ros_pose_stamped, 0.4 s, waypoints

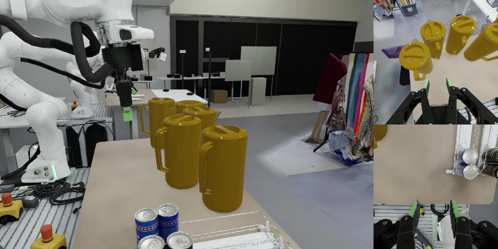R 367 -315 357, 9 0 -100, 0 -100 0, 43. L 423 337 323, 59 -10 -80, -18 -98 0, 52. Camera 352 -964 503, 24 93 -26, 97 -25 0
right_pose: {position: {x: 0.3669, y: -0.3150, z: 0.3574}, orientation: {x: -0.999, y: -0.002, z: -0.045, w: 0.002}}
right_gripper: {position: 0.0433}
left_pose: {position: {x: 0.4229, y: 0.3370, z: 0.3226}, orientation: {x: 0.946, y: -0.086, z: 0.312, w: 0.026}}
left_gripper: {position: 0.0519}

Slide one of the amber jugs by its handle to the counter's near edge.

right_pose: {position: {x: 0.3668, y: -0.3151, z: 0.3573}, orientation: {x: -0.999, y: -0.002, z: -0.046, w: 0.002}}
right_gripper: {position: 0.0445}
left_pose: {position: {x: 0.4218, y: 0.4305, z: 0.2585}, orientation: {x: 0.938, y: -0.064, z: 0.339, w: 0.023}}
left_gripper: {position: 0.0524}
